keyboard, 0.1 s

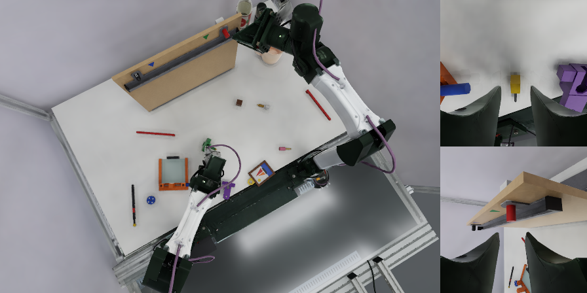R 63 625 409, -80 26 54, 44 87 23, 32. L -41 928 -50, 1 99 12, 99 0 -12, 37. Camera 958, 1 99 12, 100 -1 0

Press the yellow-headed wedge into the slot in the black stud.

L> x1
